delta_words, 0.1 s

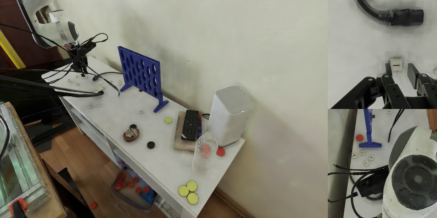R -513 539 893, 0 100 0, -20 0 -98, 29. Camera 569, -2 69 72, 100 3 0

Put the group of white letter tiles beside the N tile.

R down 6 away 2 tipaway 0 close 1
